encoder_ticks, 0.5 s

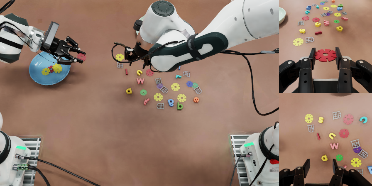R joints 29 16 26 -124 -3 150 65, 340 -10 165, 4 22 -98, -16 -96 -22, 55. L joints 20 23 -30 -137 -70 122 150, 404 240 127, -18 -88 -45, -98 19 3, 39. Camera -214 -5 1083, 42 -1 -91, -2 -100 0
2381,2235,2345,637,2019,3756,2787,55,2276,2310,1711,490,1249,3436,3754,39

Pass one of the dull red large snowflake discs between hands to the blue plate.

2341,2125,2362,472,2073,3775,2693,55,2318,2297,1758,468,1341,3425,3784,0
